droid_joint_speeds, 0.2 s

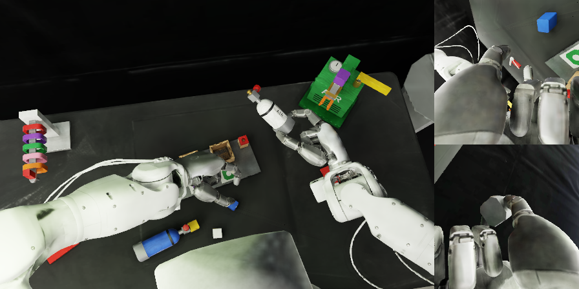R joints 22 -61 48 109 -56 -34 -4, 473 -189 176, 52 82 -24, -76 57 30, 40, tips -55 -70 201, -52 -120 200, -27 -76 100, -7 -79 93, 14 -82 85. L joints 104 -28 -40 94 -51 -7 5, 366 -48 97, -44 -50 -75, 88 -40 -26, 38, tips -49 71 197, -47 119 197, -26 77 98, -6 78 94, 16 80 88. Camera 170 25 1028, 32 -6 -94, -18 -98 0

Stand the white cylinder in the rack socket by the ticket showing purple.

[0.00, 0.00, 0.00, 0.00, 0.00, 0.00, 0.00, 1.00, 0.000, 0.000, 0.000, 0.000, 0.000, 0.000, 0.000, 0.000, 0.000, 0.000, 0.000, 0.000, 0.000, 0.000, 0.000, 0.02, -0.19, 0.30, 0.12, 0.36, 0.49, -0.21, 0.58, 0.000, 0.000, 0.000, 0.000, 0.000, 0.000, 0.000, 0.000, 0.000, 0.000, 0.000, 0.000, 0.000, 0.000, 0.000]
